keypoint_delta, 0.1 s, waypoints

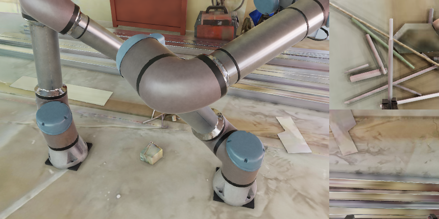R 398 382 834, 11 89 45, -97 -1 25, 88. L -39 749 963, 0 100 0, -37 0 -93, 4. Camera 795, 0 65 76, 100 0 0

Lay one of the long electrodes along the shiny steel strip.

L424502556501500504498500495
